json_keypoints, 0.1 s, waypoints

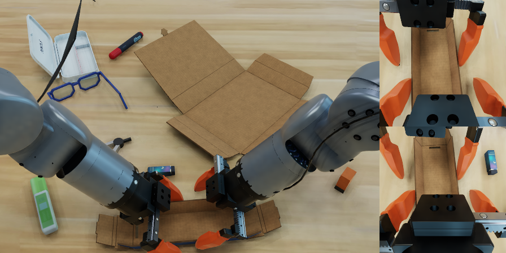R 215 18 29, 1 57 -82, 100 4 4, 91. L 193 53 30, 0 -58 -82, -100 -5 4, 91. Camera -62 19 521, 69 4 -72, 4 -100 -1
{"right": {"points": [214.0, -50.6, 127.3, 159.9, 15.7, 26.7, 270.3, 20.7, 31.3]}, "left": {"points": [193.5, 122.2, 127.9, 137.8, 50.4, 32.0, 248.2, 55.4, 27.8]}}

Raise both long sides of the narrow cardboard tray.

{"right": {"points": [219.4, -51.6, 124.0, 163.1, 14.9, 24.7, 273.6, 19.1, 26.4]}, "left": {"points": [186.9, 122.0, 124.4, 132.6, 50.7, 27.3, 243.1, 54.9, 25.4]}}
